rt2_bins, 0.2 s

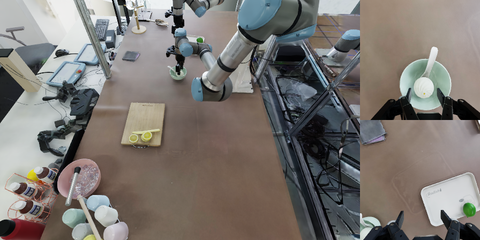R 448 -333 181, 0 0 -100, -50 -87 0, 88. L 417 -26 66, 0 1 -100, -27 -96 -1, 68. Camera 375 1112 1012, 2 -58 -81, -100 -4 1

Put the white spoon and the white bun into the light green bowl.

0 128 128 128 128 128 128 0 128 140 159 128 129 128 0
